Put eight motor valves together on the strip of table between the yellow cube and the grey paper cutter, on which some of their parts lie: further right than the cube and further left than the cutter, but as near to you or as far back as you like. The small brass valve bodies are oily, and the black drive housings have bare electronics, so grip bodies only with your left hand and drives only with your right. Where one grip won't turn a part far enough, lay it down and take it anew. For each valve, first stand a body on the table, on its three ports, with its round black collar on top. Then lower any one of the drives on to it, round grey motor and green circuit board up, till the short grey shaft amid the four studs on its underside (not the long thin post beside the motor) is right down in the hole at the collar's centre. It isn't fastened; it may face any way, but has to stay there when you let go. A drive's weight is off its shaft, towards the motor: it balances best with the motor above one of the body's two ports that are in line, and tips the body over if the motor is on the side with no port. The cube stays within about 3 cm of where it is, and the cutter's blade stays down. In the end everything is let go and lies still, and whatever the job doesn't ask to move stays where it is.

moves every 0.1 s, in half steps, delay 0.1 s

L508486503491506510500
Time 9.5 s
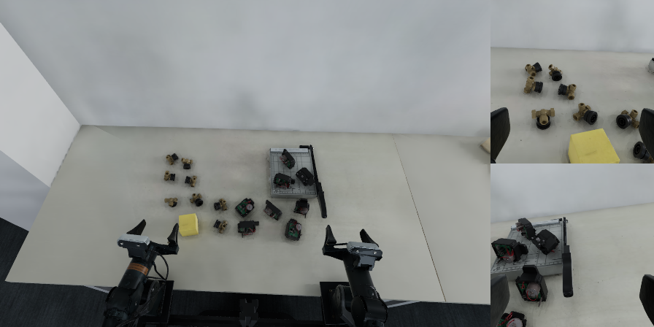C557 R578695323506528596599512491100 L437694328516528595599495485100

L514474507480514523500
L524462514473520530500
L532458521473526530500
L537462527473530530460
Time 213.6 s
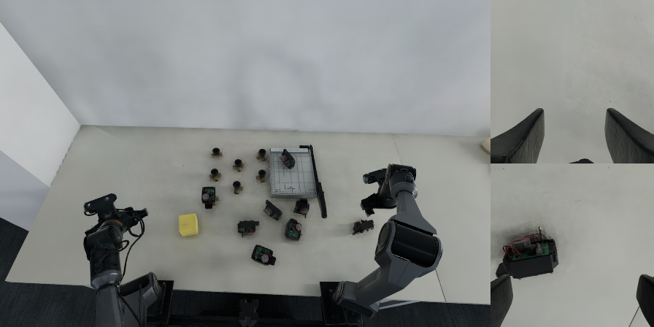C557 R619711345521598498596479518095 L407691335474576559592502538046

R466512489484498513500
R473514489485498512500
R478512490486498510500
R481510489487500508500
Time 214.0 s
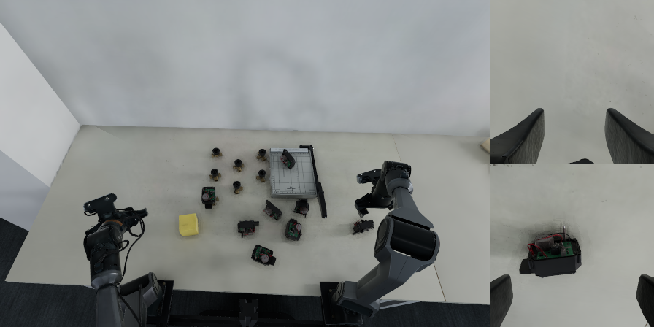C557 R613713345514599491597488522095 L407691335474576559592502538046

R482510490488500507500
R482508490488500507500
R482508490490500508500
R487504491492500504500
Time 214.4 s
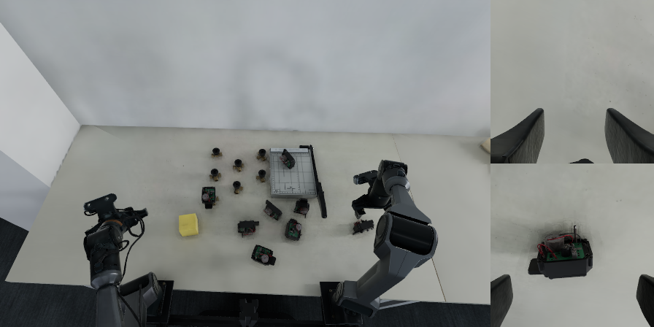C557 R611716345511599487597493523095 L407691335474576559592502538046

R491500492495500504500
R493496493
R496496492
R496496492
R496496492
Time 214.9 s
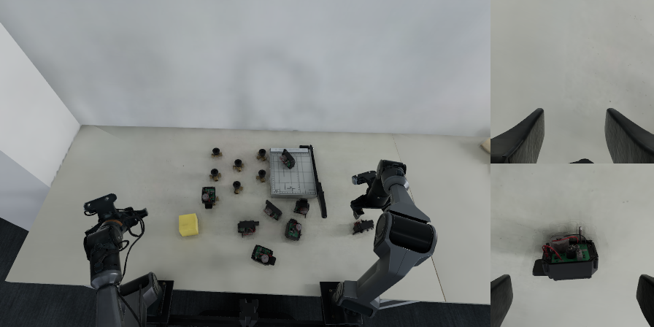C557 R610716345509599486597494523095 L407691335474576559592502538046

R497498493
R498498496
hold
hold
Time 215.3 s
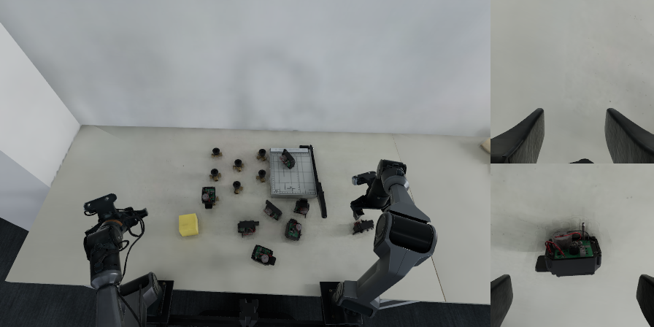C557 R609716344509598484597495523095 L407691335474576559592502538046

hold
hold
R502526497494494501500
R506554492490490501500
R504548493492492502500
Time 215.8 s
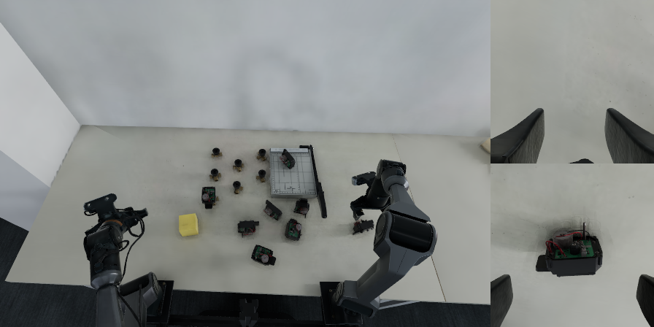C557 R609717343508598482597497524095 L407691335474576559592502538046

R504552493496492499500
R507550493497492498500
R507552493497494498500
R507548493497494498500
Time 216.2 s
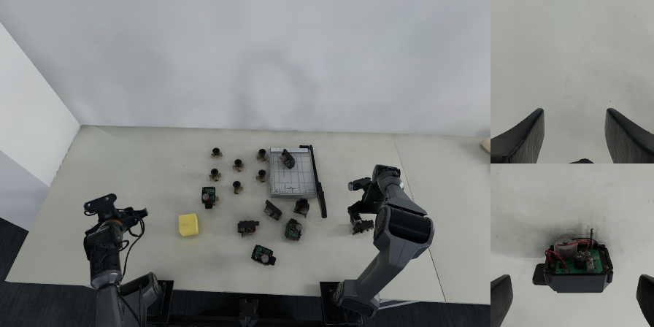C557 R609724342507598479596499527095 L407691335474576559592502538046

R508534496
R508528496
R508524496
R506526494
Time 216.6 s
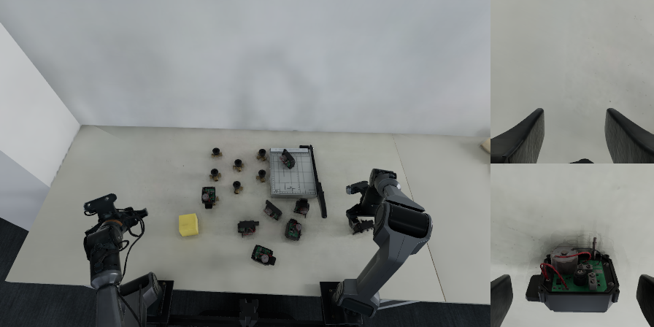C557 R609730342507597478596499528095 L407691335474576559592502538046

R506526494
R506522494
R506520494
R506520494
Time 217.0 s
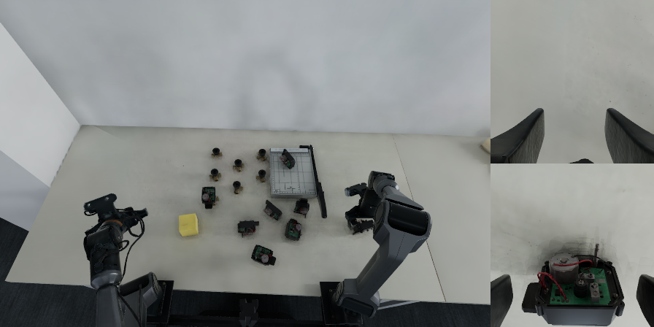C557 R609733342507597478596499529095 L407691335474576559592502538046

R506518494
R506514494499498497482
R506510494499500497482
R506506494499500497492
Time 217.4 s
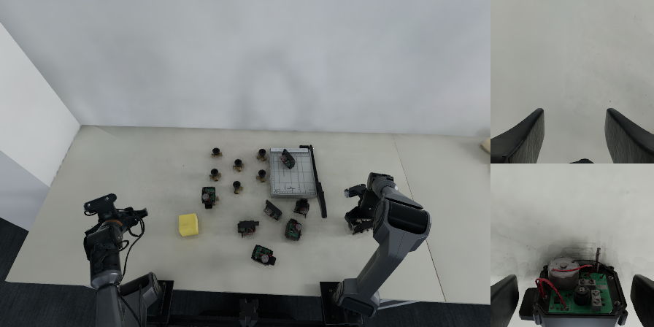C557 R609735341507597478596499529082 L407691335474576559592502538046

R506506494
R505506496
R505506496
R504504498
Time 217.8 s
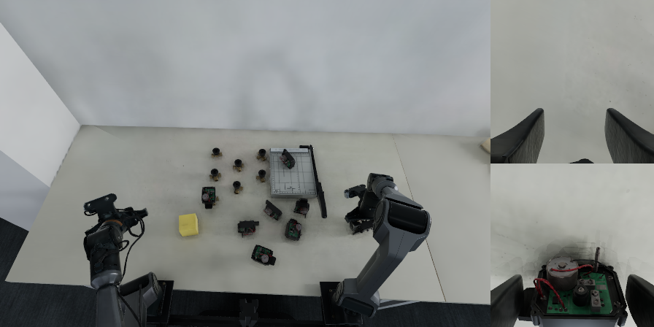C557 R610735341508597478595499530077 L407691335474576559592502538046

hold
R501500498500500500474
R500500500500500500474
R500500500500500500487
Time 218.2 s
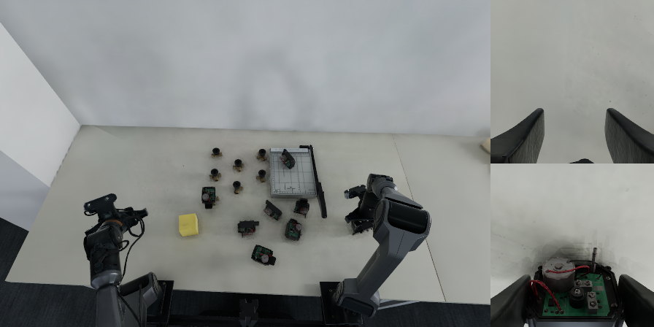C557 R610736341509597478595498530064 L407691335474576559592502538046

R500500500500500500487
R500500500500500500487
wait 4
R500470507503500499490
R499438516505498496490
R499434545514498490490
R497440573523496484490
R496456582527496482490
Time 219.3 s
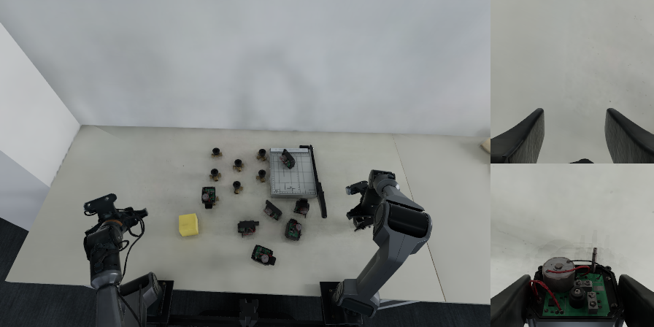C557 R610730344511598481595495530065 L407691335474576559592502538046

R491462588529494481490
R488462596534494482490
R487462602536494483490
R481460600536494486490
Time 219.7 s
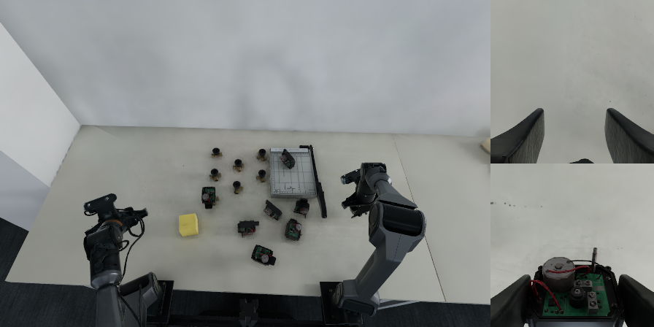C557 R609726356521598494593482531065 L407691335474576559592502538046

R476458597536494486490
R471460596537494489490
R480466573527494492490
R474464571528494495490
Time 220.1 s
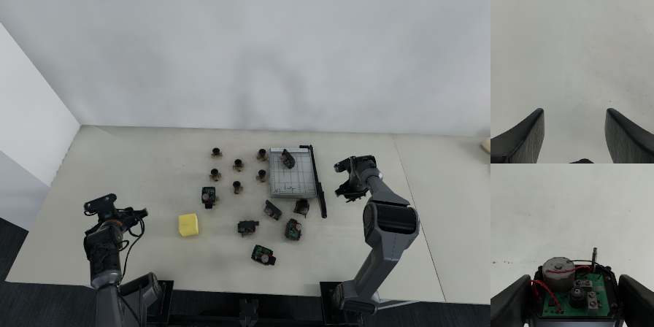C557 R605722370527596511591470529065 L407691335474576559592502538046

R466462576529494496490
R459456586533494494490
R466462571528494495490
R463458569528492497490
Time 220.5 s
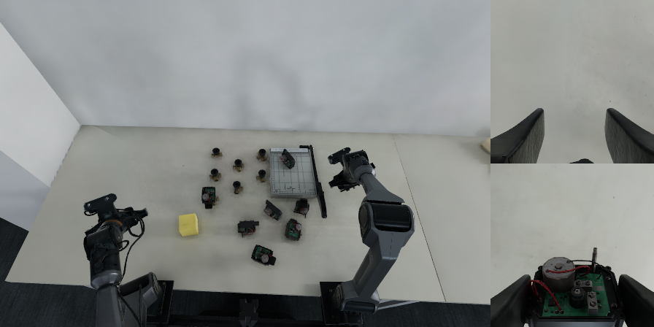C557 R601718379530592524589464527065 L407691335474576559592502538046

R455454571530492498490
R447448578533492501490
R455454566529492500490
R452452564528492502490
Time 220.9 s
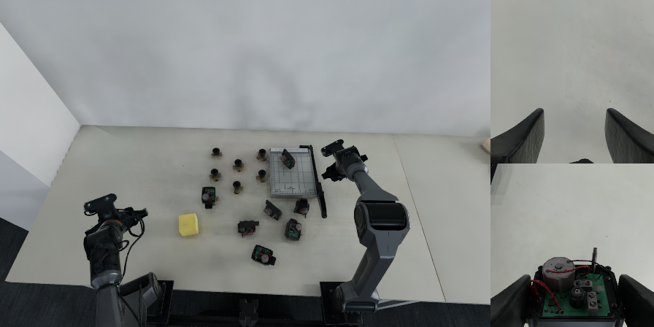C557 R594714388530588536588460525065 L407691335474576559592502538046

R445450564529490503490
R439444570534490504490
R449450557528492502490
R443448556528490505490
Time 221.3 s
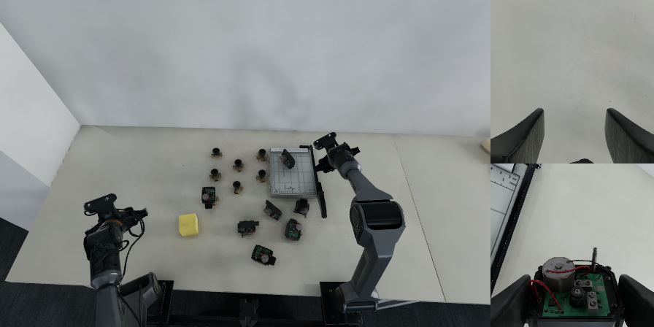C557 R587710396527584548588458523065 L407691335474576559592502538046

R436448556527490506490
R425444561530488508490
R439450551527490506490
R431458545526488508490
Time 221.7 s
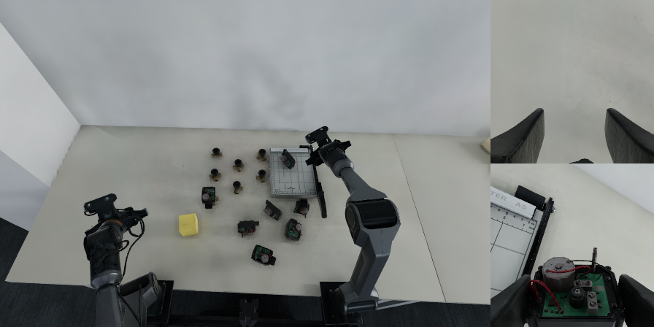C557 R578705403523579557588458522065 L407691335474576559592502538046

R422464544525486510490
R412464549527484511490
R427466540522486510490
R423472535521486512490
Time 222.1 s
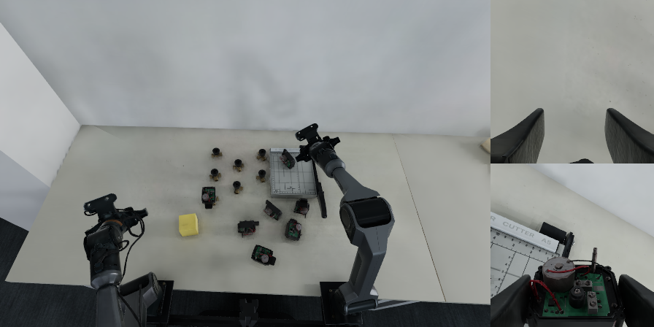C557 R568704408516574565588459524065 L407691335474576559592502538046

R416476532520484513490
R408480532520482513490
R424478526517484511490
R419476523518484512490
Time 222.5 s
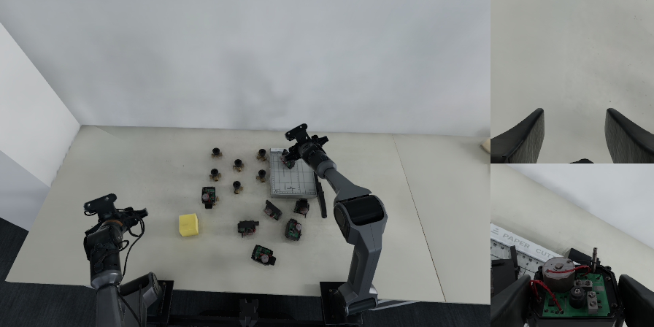C557 R557706412508571570589463528065 L407691335474576559592502538046

R411478522517482514490
R402480521518482517490
R419478516515484513490
R417476512514484514490
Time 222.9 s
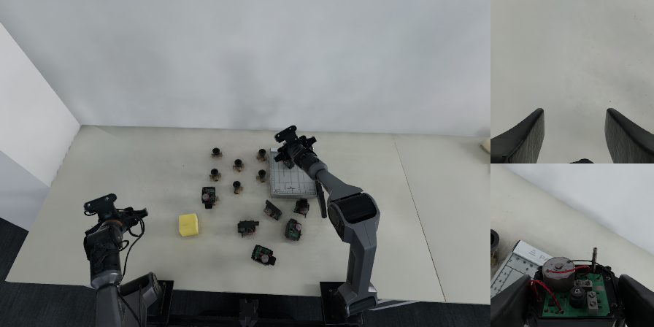C557 R545708413498568574588467533065 L407691335474576559592502538046

R411476510515482517490
R401480508514480519490
R420478508513484516490
R416476503513482516490
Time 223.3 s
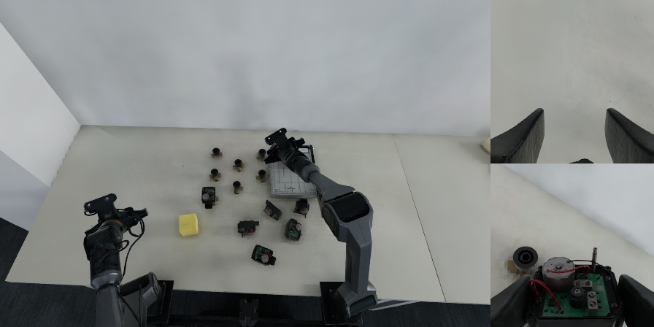C557 R536709414489565575588471537065 L407691335474576559592502538046

R409476499512482518490
R400478495511480519490
R419478498512484515490
R417478495510482517490
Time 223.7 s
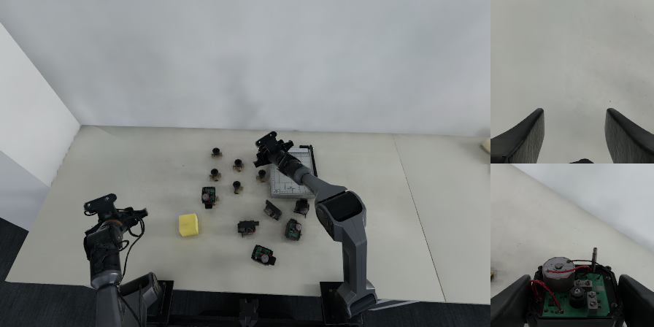C557 R524712413479563575587477544065 L407691335474576559592502538046

R410476490509480518490
R402478484508480520490
R419476488508484517490
R416476485508482517490
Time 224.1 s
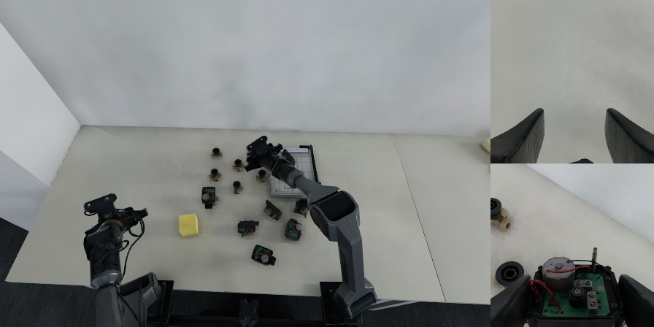C557 R511715410467560573584483552065 L407691335474576559592502538046

R412476480507480519490
R404478474505478521490
R423476482505482518490
R420476475505482518490
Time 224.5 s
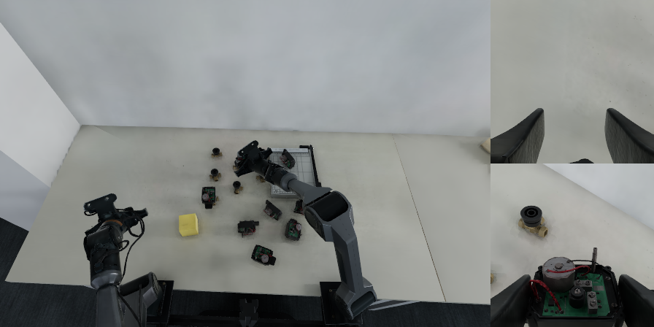C557 R500717406457558569580489559065 L407691335474576559592502538046

R415476469504480519490
R408478465503478521490
R424476473502484518490
R425476471502482518490
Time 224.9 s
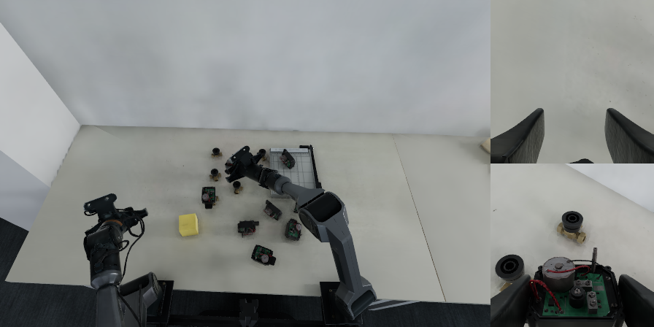C557 R491719401449556565576495565065 L407691335474576559592502538046

R430476472502482518490
R430474472502484518490
R437474475502486516490
R442472485503486514490
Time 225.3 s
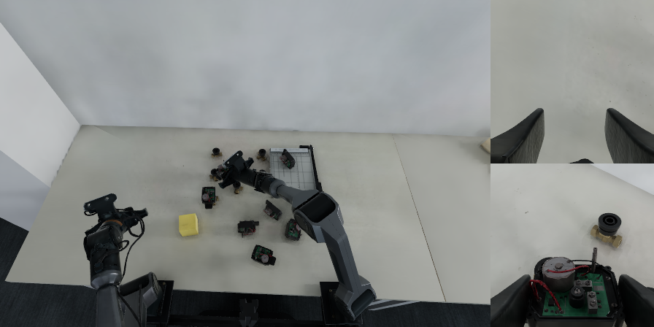C557 R481721396440554558571502571065 L407691335474576559592502538046

R447472496503486514490
R454472503503486514490
R464470503504490512490
R474466509503492509490
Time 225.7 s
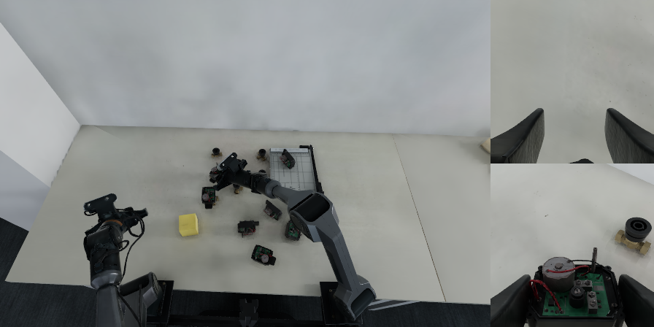C557 R475723394435553554566506574065 L407691335474576559592502538046

R484464516504496508490
R488464521504498508490
R490466518506498506490
R492466516506498506490
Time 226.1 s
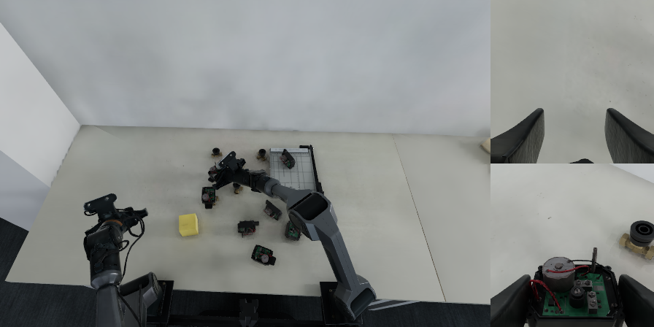C557 R474723395433553552565507576065 L407691335474576559592502538046

R490466515506498506490
R488466514506498506490
R489466512507498507490
R490466508506498506490
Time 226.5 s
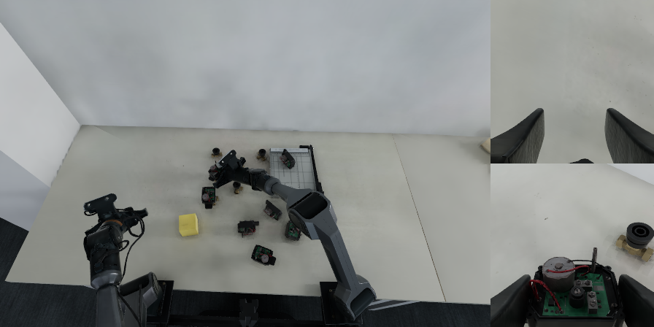C557 R474723397433553552565507576065 L407691335474576559592502538046

R488464507506498506490
R488464507506498506490
R490464508507498507490
R491470506506498506490
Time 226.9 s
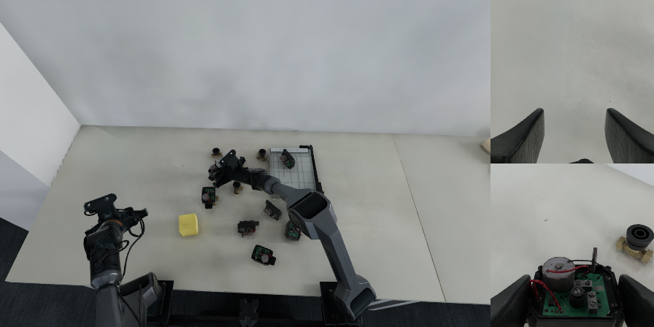C557 R474723397433553552564507576065 L407691335474576559592502538046

R495476504504500505490
R496482502
R499486502
R499492502
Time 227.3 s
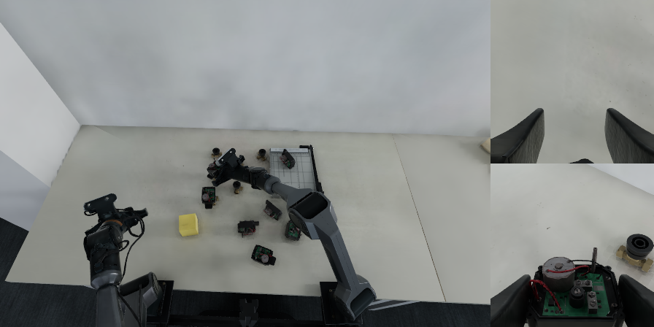C557 R473720398431550552564507577065 L407691335474576559592502538046

R500496500
hold
hold
hold
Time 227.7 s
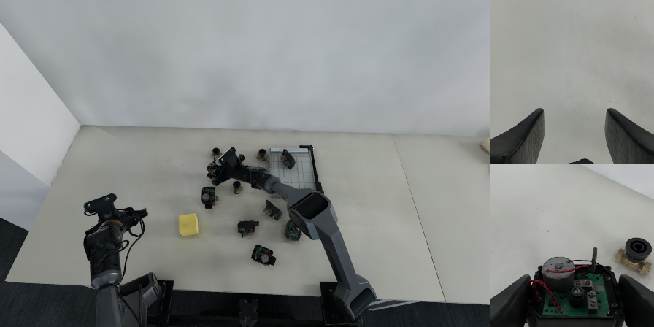C557 R473719398431550553564507576065 L407691335474576559592502538046

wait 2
R489498527505500503490
R481496557510502507490
R481498553508502506490
R487508559509504504490
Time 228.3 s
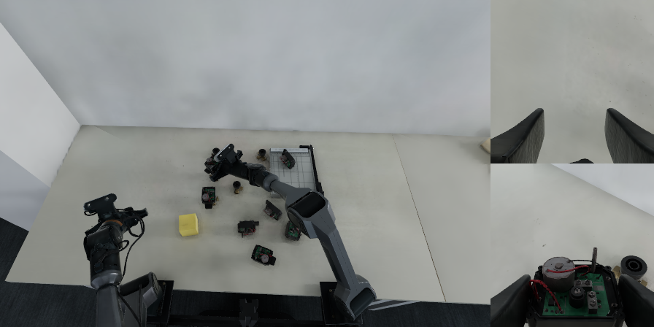C557 R470716403430545555564506577065 L407691335474576559592502538046

R487512569511506505490
R486512578514506507490
R496514555508506506490
R503514550508506503490
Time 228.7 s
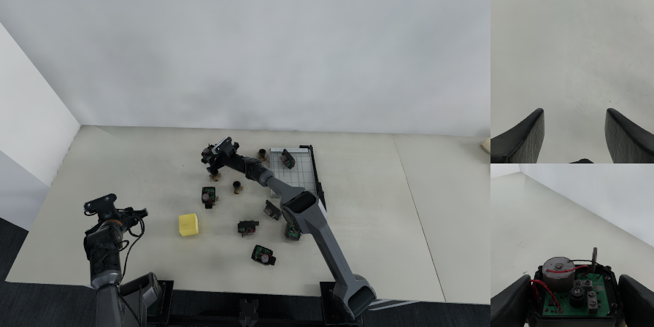C557 R467716414429537560565503576065 L407691335474576559592502538046

R502514547509506504490
R501512549509506504490
R503516538506506502490
R508520532503506502490
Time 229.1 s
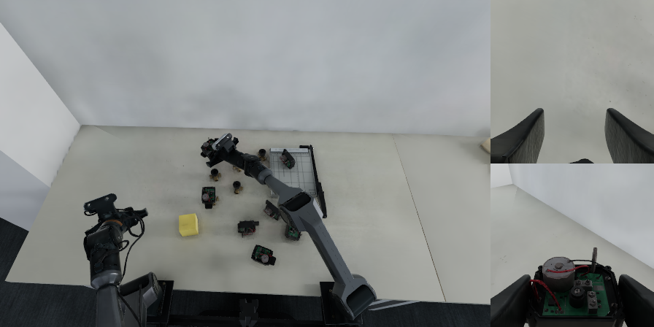C557 R466716420428531562566501575065 L407691335474576559592502538046

R508524527503506502490
R509524526504506501490
R510522521503506499490
R510524517
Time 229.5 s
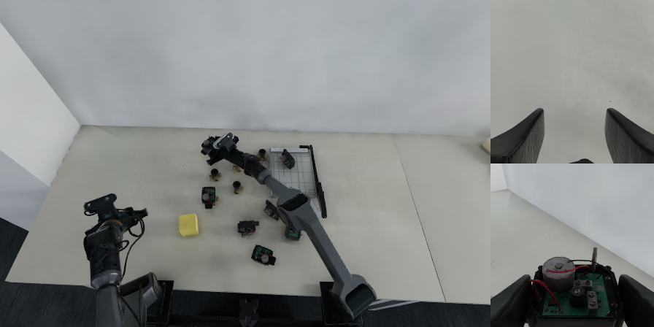C557 R466717424428527564567500574065 L407691335474576559592502538046

R510526514
R509524511
R510524509
R510522509
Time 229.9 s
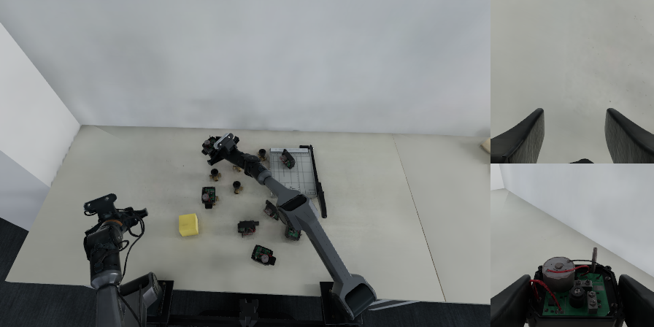C557 R466719425429526565567500574065 L407691335474576559592502538046

R509518508
R507514507
R507512504
R507512504
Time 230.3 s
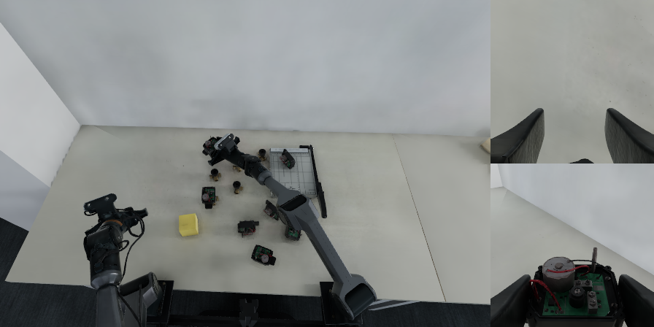C557 R467720426429526565568500574065 L407691335474576559592502538046

R507512504
R505512503
R505510503
R505508503
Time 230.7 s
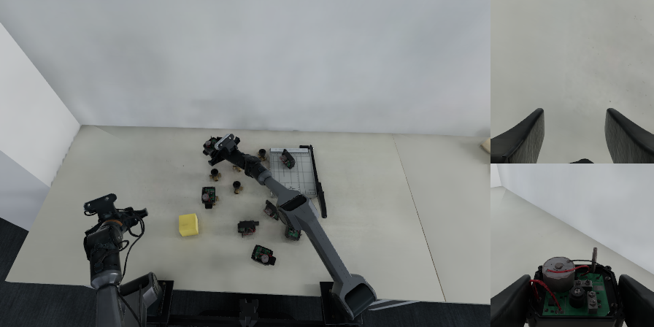C557 R467721426429527566568500573065 L407691335474576559592502538046

R503504502
hold
hold
hold
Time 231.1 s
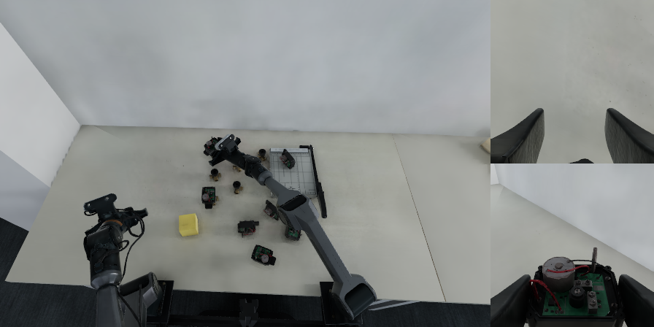C557 R468722426430527566569500573065 L407691335474576559592502538046

hold
R500502500
R501504498
R501504498
R501504498
R499504497
R499504497
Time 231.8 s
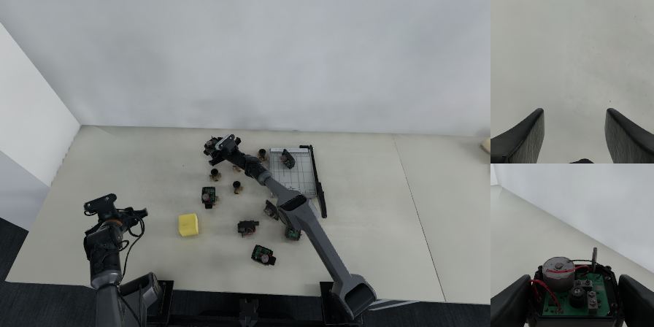C557 R468722426430527566569500573065 L407691335474576559592502538046

R499504497
R499504497
hold
hold
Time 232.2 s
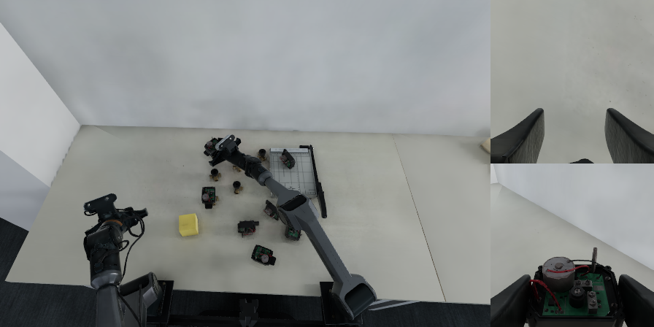C557 R468723426430527566569500573065 L407691335474576559592502538046

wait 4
R498496499
R496494499
R496494499
R497496501
R497494501
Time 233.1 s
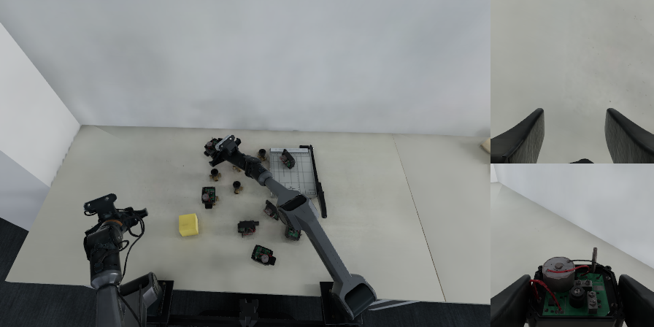C557 R468723426430528566569500573065 L407691335474576559592502538046

R497494501
R497494501
R497496501
hold
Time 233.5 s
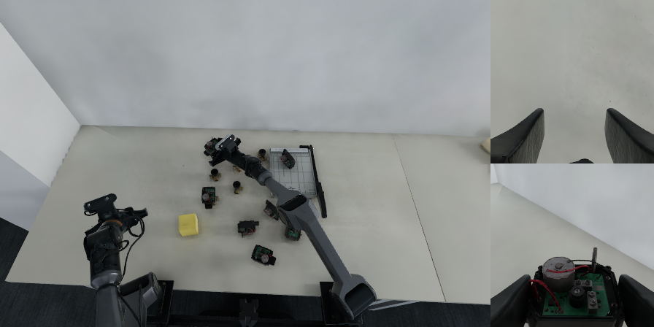C557 R468722426430527566569500573065 L407691335474576559592502538046

hold
hold
hold
hold
hold
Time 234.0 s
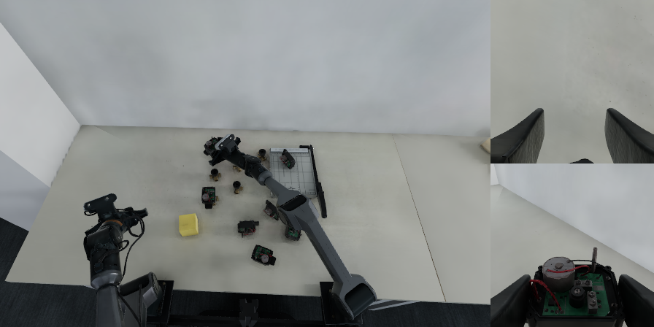C557 R468722426430527566569500573065 L407691335474576559592502538046

hold
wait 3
R499500497
R501502498
hold
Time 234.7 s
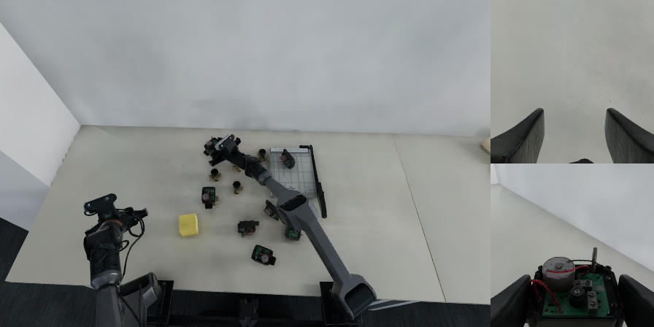C557 R468722426430527566569500573065 L407691335474576559592502538046

hold
hold
hold
hold
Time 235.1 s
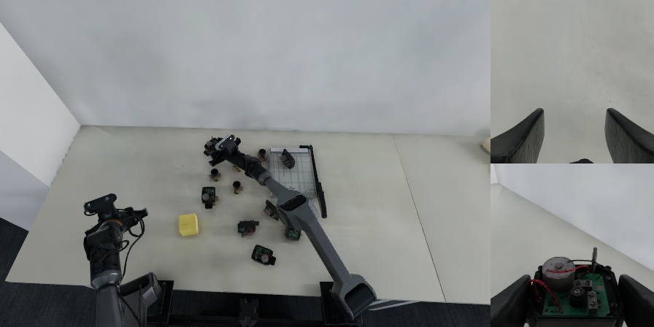C557 R468722426430527566569500573065 L407691335474576559592502538046

hold
R499500497
hold
hold
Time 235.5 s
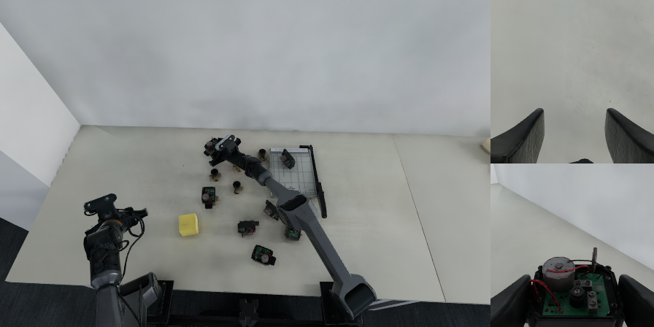C557 R468723426430528566569500573065 L407691335474576559592502538046

R498494499
R498492499
R498492499
R498492499
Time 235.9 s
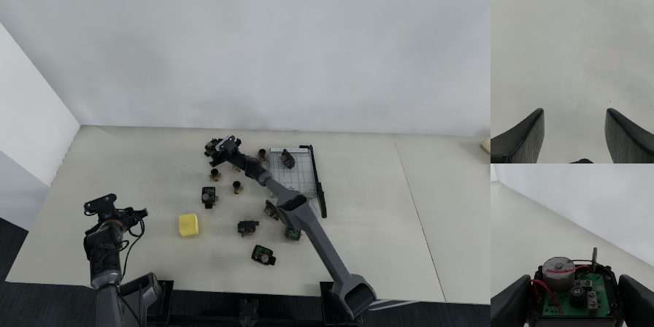C557 R468724426430528566569500573065 L407691335474576559592502538046

R498494499
hold
hold
hold
